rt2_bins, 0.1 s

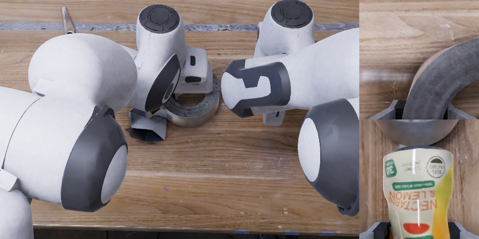R 585 -183 45, 1 1 -100, 100 0 1, 54. L 582 33 28, 0 -1 -100, 1 -100 1, 28. Camera 18 -6 1127, 42 1 -91, 1 -100 0

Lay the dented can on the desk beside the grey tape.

0 128 128 128 128 129 128 0 127 128 128 128 130 126 52
